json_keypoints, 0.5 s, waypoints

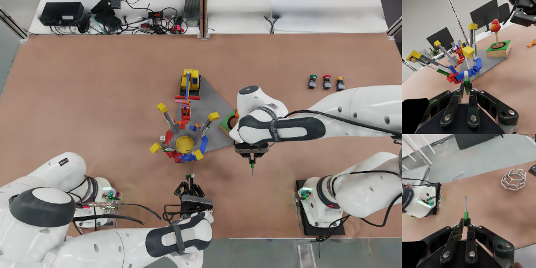R 125 -202 152, -51 -19 -84, 4 97 -24, 11. L 49 75 118, 91 5 -40, -12 -92 -39, 14. Camera -83 20 1058, 34 0 -94, 0 -100 0
{"right": {"points": [186.2, -179.4, 252.9, 124.3, -216.9, 155.9, 125.4, -186.8, 148.5]}, "left": {"points": [-61.0, 69.1, 166.3, 46.8, 59.8, 111.7, 50.8, 90.7, 124.7]}}

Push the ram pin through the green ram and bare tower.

{"right": {"points": [257.0, -194.5, 277.3, 157.1, -190.5, 210.1, 167.6, -177.9, 198.4]}, "left": {"points": [-9.9, -24.0, 173.9, 94.9, -3.3, 118.4, 91.2, 16.6, 122.6]}}
